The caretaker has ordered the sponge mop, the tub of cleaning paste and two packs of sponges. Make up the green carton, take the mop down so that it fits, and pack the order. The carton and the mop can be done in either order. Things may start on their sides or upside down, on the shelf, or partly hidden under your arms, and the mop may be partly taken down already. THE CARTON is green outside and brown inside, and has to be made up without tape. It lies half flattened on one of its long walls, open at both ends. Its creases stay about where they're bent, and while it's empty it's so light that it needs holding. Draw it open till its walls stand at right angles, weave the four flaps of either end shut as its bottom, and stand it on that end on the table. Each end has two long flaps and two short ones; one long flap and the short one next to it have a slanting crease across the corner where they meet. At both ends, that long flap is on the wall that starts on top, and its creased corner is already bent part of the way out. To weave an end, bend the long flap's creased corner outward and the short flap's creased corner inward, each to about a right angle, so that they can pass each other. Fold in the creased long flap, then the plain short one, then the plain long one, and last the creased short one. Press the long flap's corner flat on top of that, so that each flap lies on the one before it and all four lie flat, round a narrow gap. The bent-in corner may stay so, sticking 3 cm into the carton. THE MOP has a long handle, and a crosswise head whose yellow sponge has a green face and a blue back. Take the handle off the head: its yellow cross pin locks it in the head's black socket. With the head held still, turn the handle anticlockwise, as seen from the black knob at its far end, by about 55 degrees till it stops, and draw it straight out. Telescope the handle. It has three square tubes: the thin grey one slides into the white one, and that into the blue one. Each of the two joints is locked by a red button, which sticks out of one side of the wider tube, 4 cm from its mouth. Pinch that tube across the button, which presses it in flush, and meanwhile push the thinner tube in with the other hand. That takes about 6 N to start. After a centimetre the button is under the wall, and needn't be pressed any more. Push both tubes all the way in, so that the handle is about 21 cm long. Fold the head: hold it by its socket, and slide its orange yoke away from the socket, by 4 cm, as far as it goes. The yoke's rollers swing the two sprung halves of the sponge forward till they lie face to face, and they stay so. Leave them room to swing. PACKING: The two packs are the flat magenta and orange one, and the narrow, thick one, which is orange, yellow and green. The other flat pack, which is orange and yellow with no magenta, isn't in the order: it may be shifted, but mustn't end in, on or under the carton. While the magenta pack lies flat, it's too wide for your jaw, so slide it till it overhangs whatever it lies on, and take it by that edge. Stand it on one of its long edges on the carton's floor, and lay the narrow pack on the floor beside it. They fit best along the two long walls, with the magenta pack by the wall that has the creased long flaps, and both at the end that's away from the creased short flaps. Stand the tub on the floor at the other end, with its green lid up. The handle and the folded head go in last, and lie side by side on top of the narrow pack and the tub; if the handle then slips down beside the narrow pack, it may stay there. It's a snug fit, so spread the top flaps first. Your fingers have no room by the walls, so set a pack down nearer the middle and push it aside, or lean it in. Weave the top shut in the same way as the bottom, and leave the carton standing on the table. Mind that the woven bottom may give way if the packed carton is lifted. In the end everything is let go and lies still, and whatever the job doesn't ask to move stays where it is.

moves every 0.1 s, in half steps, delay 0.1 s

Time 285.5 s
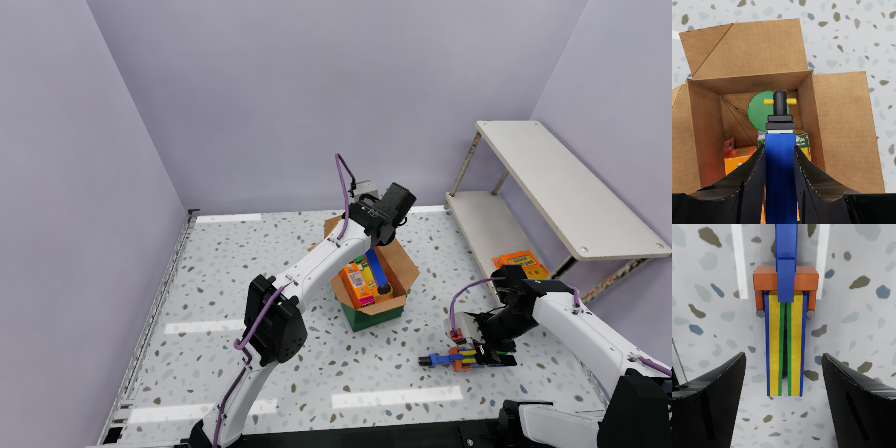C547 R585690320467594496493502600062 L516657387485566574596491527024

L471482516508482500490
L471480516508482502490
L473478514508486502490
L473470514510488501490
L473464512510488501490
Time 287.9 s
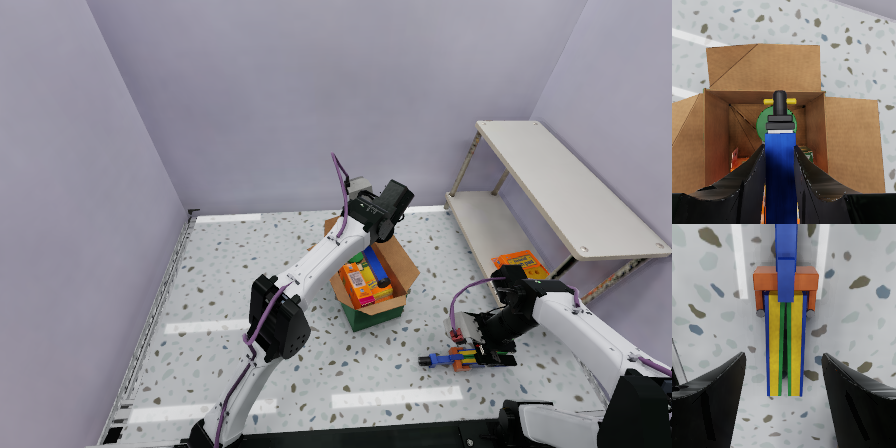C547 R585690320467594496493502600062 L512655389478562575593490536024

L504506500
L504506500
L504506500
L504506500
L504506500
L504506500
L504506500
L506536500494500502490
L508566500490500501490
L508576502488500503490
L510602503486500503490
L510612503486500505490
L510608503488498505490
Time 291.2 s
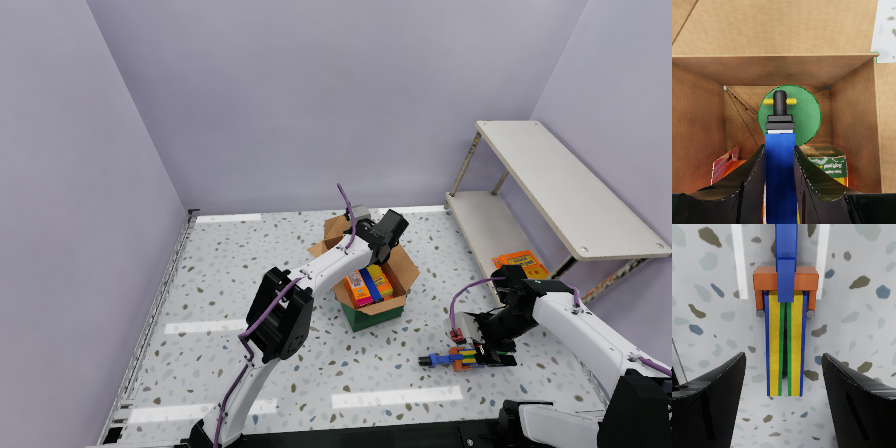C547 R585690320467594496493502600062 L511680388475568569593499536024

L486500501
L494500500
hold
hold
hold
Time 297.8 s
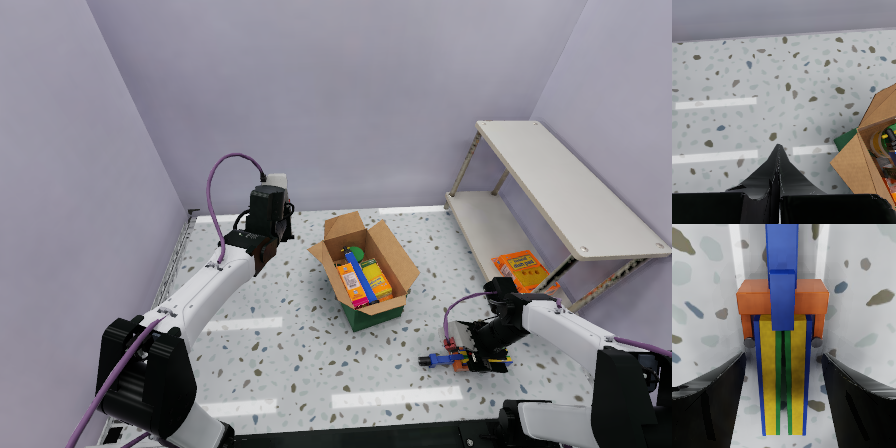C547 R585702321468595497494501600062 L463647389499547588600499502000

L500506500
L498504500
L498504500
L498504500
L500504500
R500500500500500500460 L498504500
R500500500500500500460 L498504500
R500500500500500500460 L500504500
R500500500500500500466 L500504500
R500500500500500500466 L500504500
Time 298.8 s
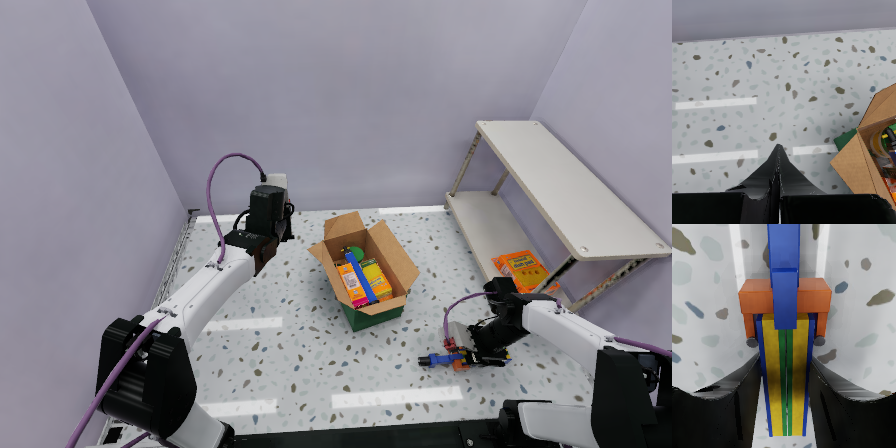C547 R585702321468595497494502600035 L463647389499547588600499502000

R500500500500500500466 L500504500
R498452500 L500504500
R498404500
R498358504504510500490 L500504500
R495330512512518501490 L500504500
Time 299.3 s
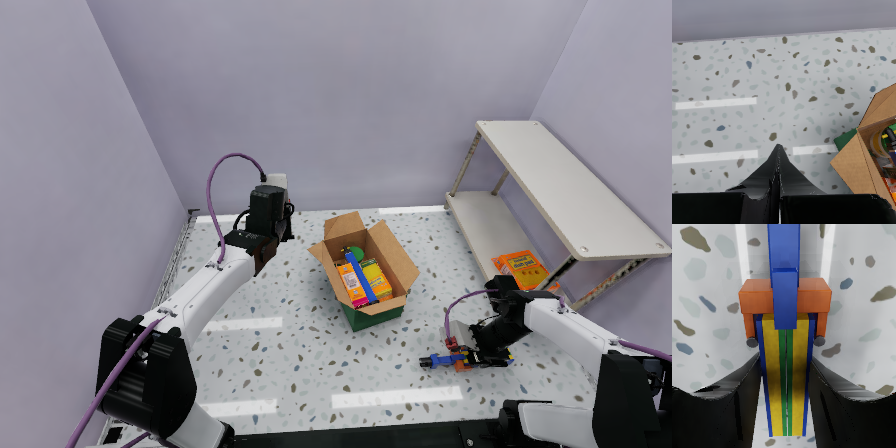C547 R585694321468595497494502600035 L463647389499547588600499502000

R492330501510526501490 L500504500
R491338485502530502490
R479346491498538502490
R468348500500544502490
R447376521500552502490
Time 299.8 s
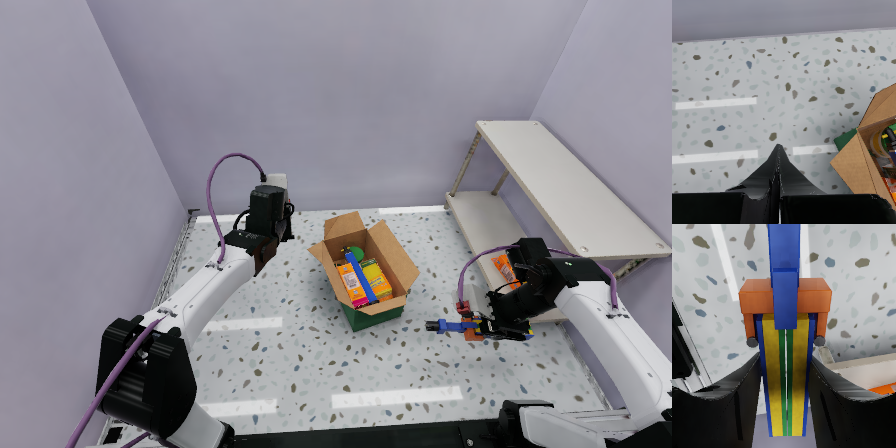C547 R583663325469594511510492599035 L463647389499547588600499502000

R432402538500560504490
R427442552496562504490
R426462562500562504490
R432472568506558504490
R429472578512556505490
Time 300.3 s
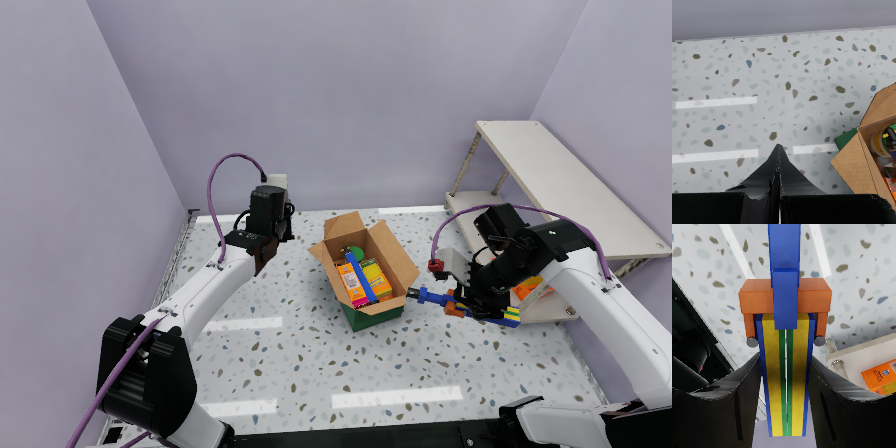C547 R571654330474596511533499594035 L463647388499548588600499502000

R425468585516554507490
R420468589519552509490
R416470589519550509490
R416470589519550509490
R416466589519548509490
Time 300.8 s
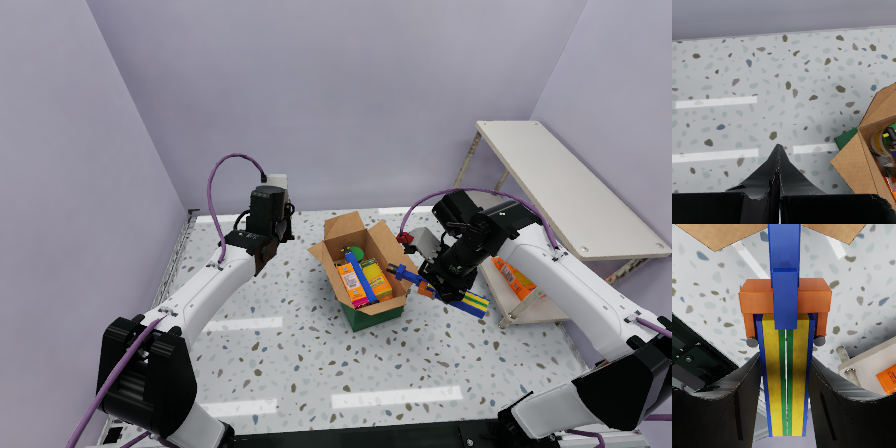C547 R559654340480597515557499582035 L463647388499548588600499502000

R414468591519548511490
R414468589519548511490
R415468585519548511490
R415468583519548509490
R419470575517546509490
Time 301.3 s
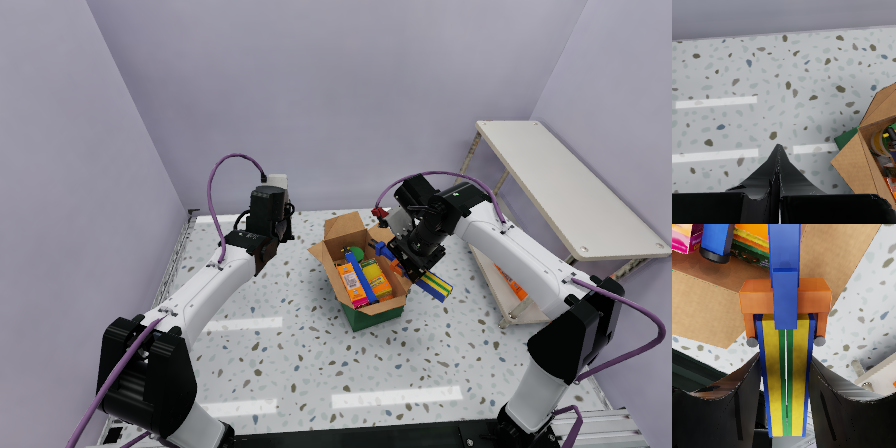C547 R542654355484596522577498564035 L463647388499548588600499502000

R428472568514544507490
R447474549512536507490
R459482540512530505490
R470488528512526505490
R470488528514524505490
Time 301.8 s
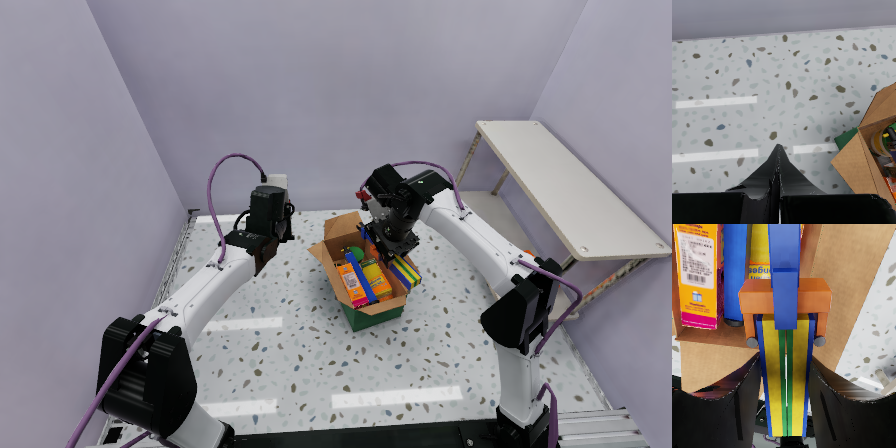C547 R533656363489596525587497548035 L463647388499548588600499502000

R468488530516520505490
R470486530516518505490
R472484530516514507490
R474480530516514507490
R476480529516512507490
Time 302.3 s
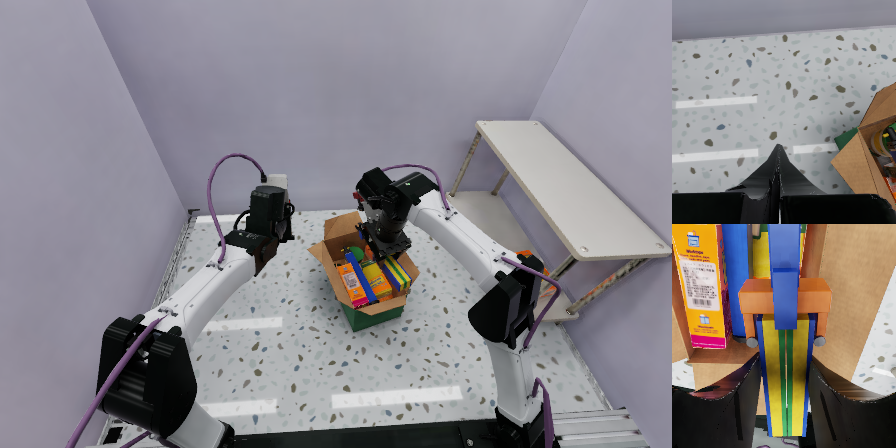C547 R530659365492596525591497541035 L463647388499548588600499502000

R476480531518512507490
R478480525516510505490
R479476523516508505490
R481472523518506505490
R485470521516504505490
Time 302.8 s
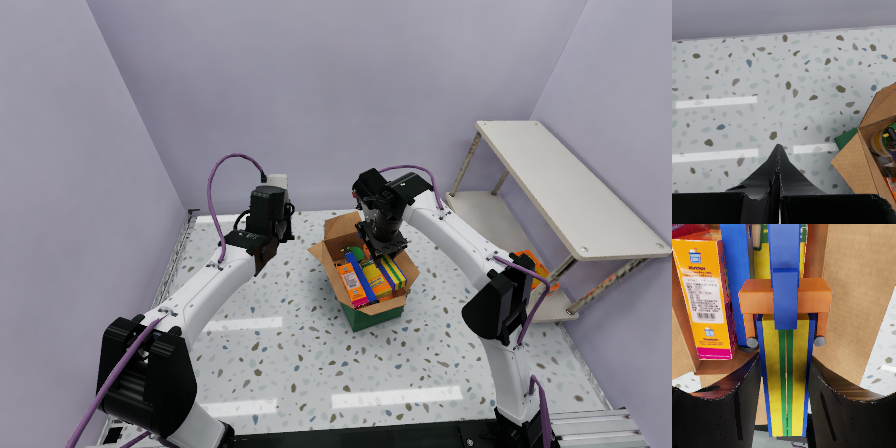C547 R528660367493596526593497537035 L463647388499548588600499502000

R487470517516504505490
R487470519516504505490
R489474515514502505490
R491482513512502505490
R493488510508500502490
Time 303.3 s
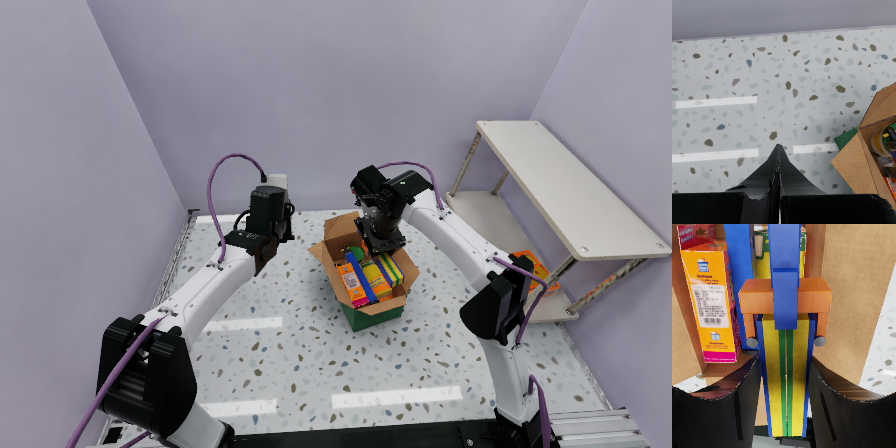C547 R527658368492595530593496536035 L463647388499548588600499502000

R496492508506500502490
R498492506
R498492504
R498494502
R498494500
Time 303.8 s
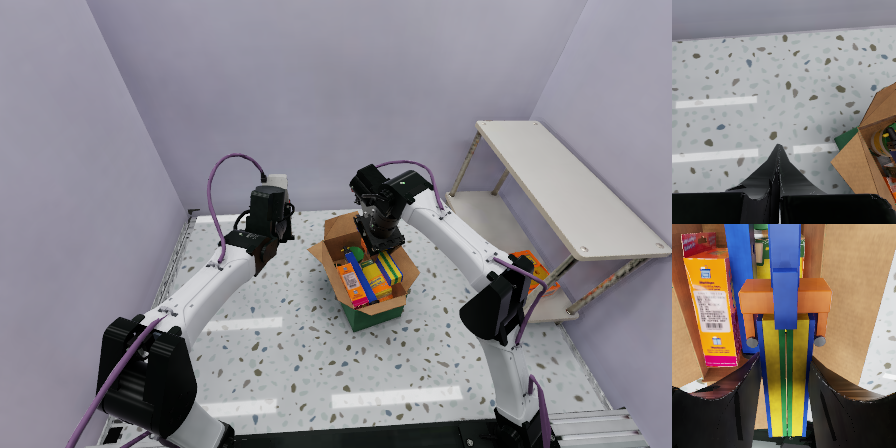C547 R526657369492594532593496535035 L463647388499548588600499502000

R500494500
R500496498
R500496498
R500496498
R500496498
R500496498
R500496498
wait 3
R504524500500500498490
R508550502500502494490
R512576503499502492490
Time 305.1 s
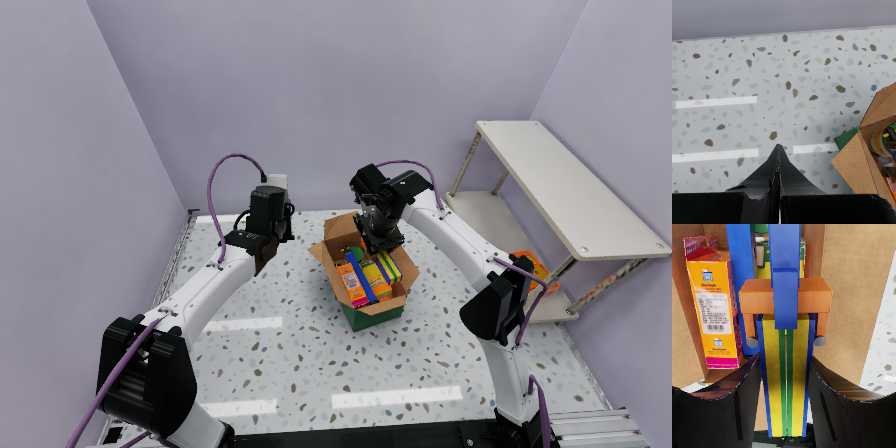C547 R526658370492594532593496535035 L463647388499548588600499502000

R514590507499502488490
R507570510500502492490
R505564512504502494490
R503556512504502494490
R506550506504502494490
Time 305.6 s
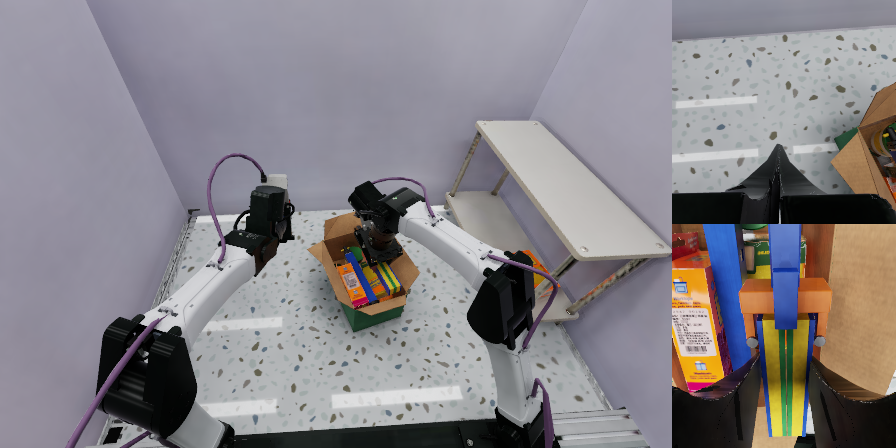C547 R527671370496595532594493535034 L463647388499548588600499502000

R506548504
R506546502
R508544500
R508534499
R508530499
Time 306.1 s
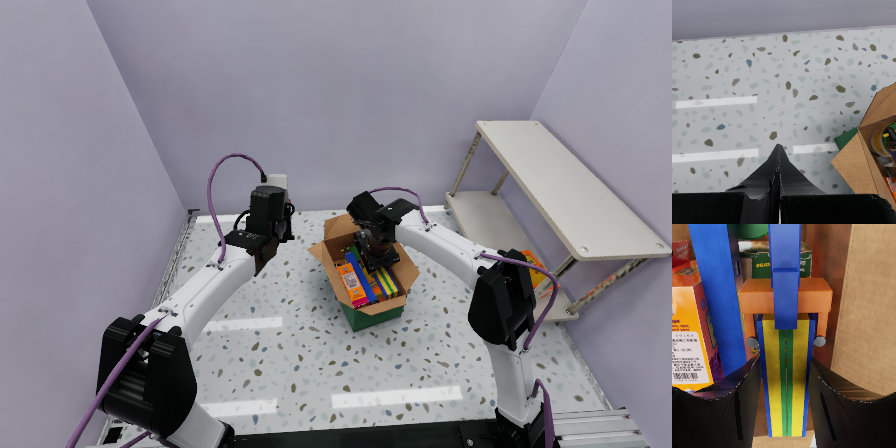C547 R527677370496594533593492535034 L463647388499548588600499502000

R510528497
R510530497
R512532495
R512534495
R512530493
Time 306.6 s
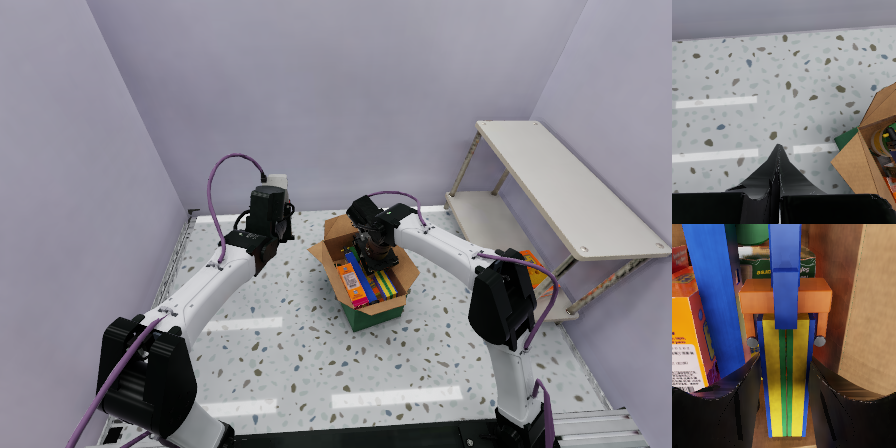C547 R526680371496594534594492534034 L463647388499548588600499502000

R512524493
R512516493
R512514495
R512514493
R512514493
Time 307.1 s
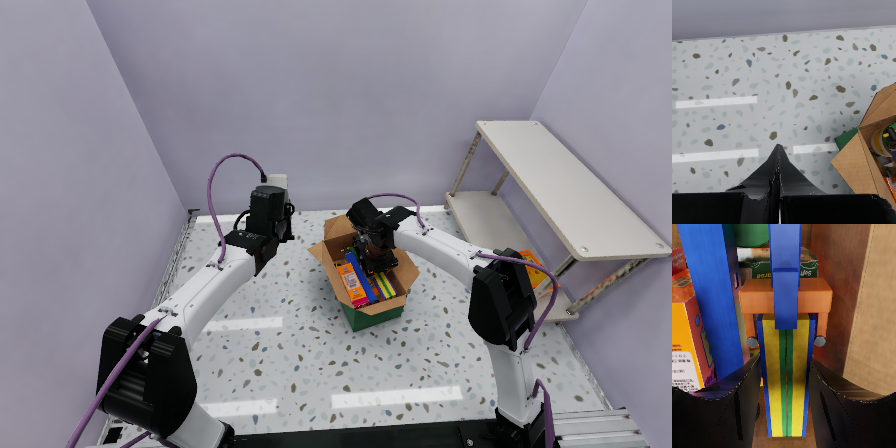C547 R527681371496594534594492534034 L463647388499548588600499502000

R512514493
R508510495
R506504498
hold
hold
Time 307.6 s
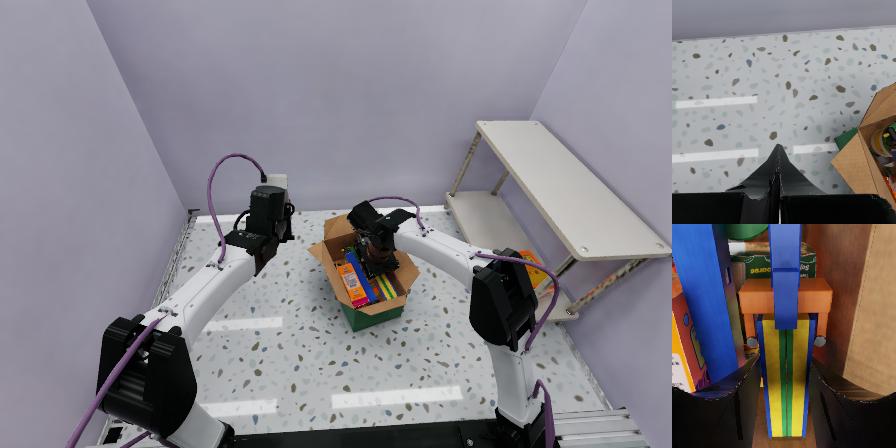C547 R528683370498594533593490534034 L463647388499548588600499502000

R502502498498500500514
R502502498498500500509
R502500498498500500509
R502502498
R502504498
R502506498
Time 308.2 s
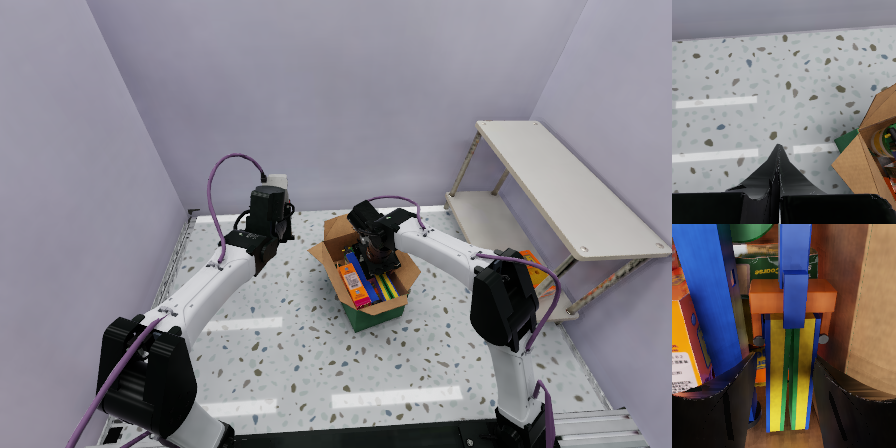C547 R528682370497594534593490534044 L463647388499548588600499502000

R502506498
R502504498
R502504498
R502504498
R500504498
R498504500
R498504500
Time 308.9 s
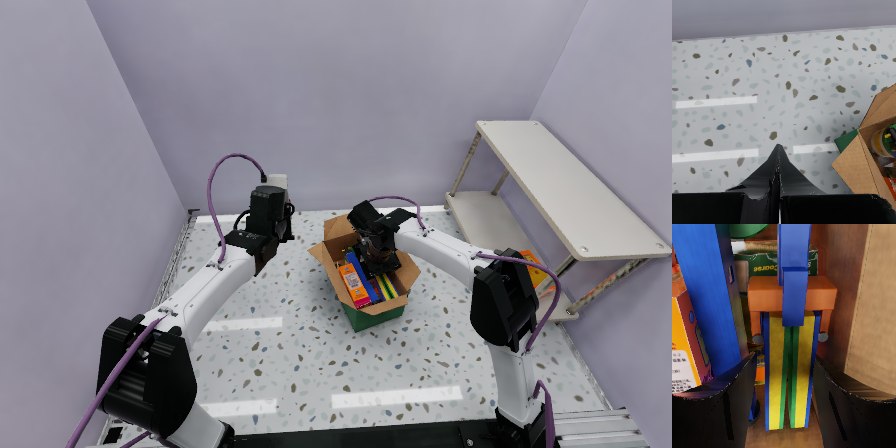C547 R528682370498594533593490534044 L463647388499548588600499502000

R498504502
R498504502
R498504502
R496502500
R496502500
R498502502
R498504502
R500504502
R498504500
hold
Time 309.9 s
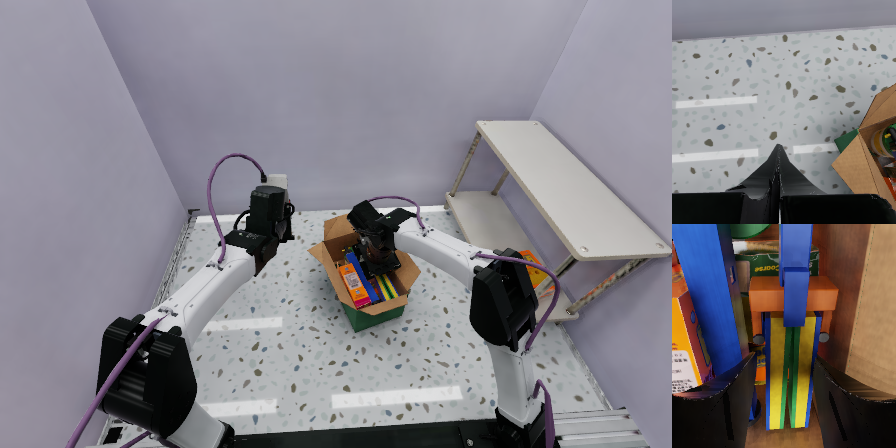C547 R528682370498594533593490534044 L463647388499548588600499502000

hold
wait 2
R498466500
R494432498
R498390498
R506368492
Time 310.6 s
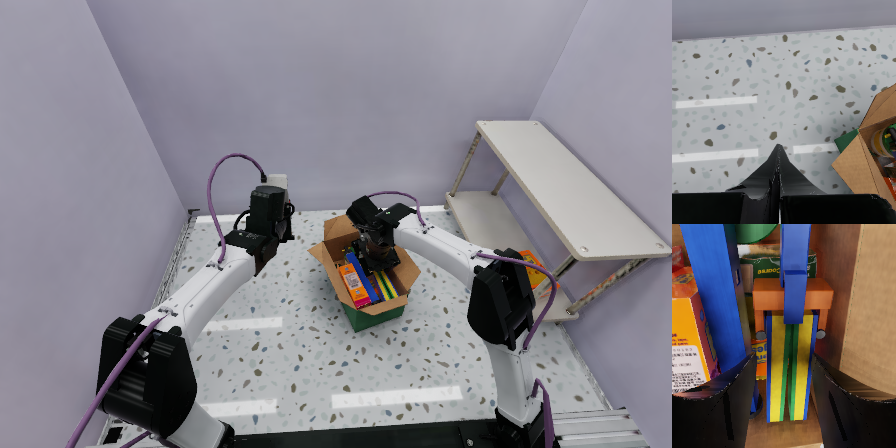C547 R527677371497594534594491534044 L463647388499548588600499502000

R541376479504508494500
R578398467507516488500
R609440459511526485500
R621448463521532487500
R614452475527534492500
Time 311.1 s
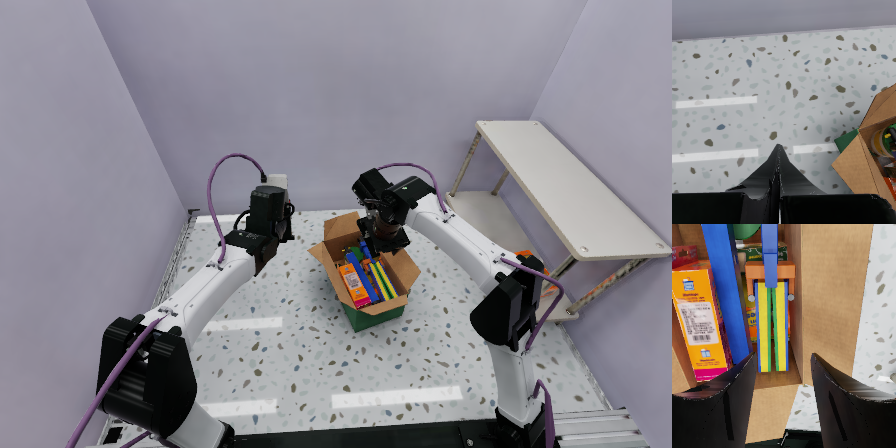C547 R535658368501592538595487529044 L463647388499548588600499502000

R603452492538534496500
R594462502542536497500
R580478503538532496500
R584482501540536497500
R586486497546538497500
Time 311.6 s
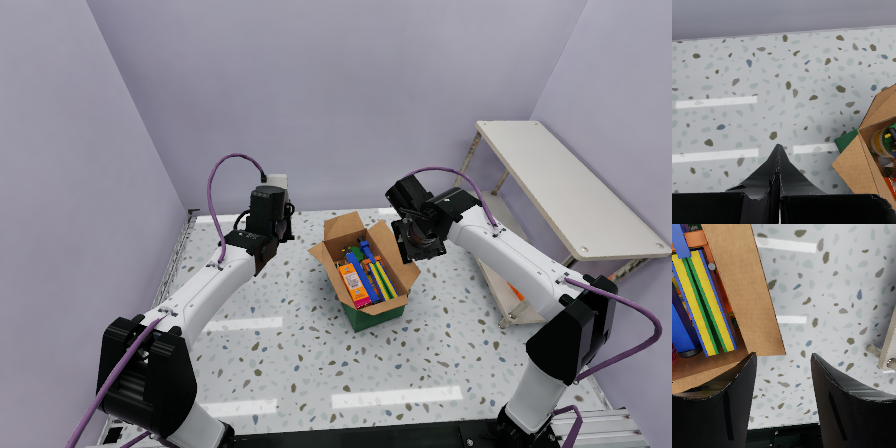C547 R551653364511585551597480511044 L463647388499548588600499502000

R572490497540534499500
R577492493544536499500
R576494495550540499500
R564504496540534499500
R569506488542538497500
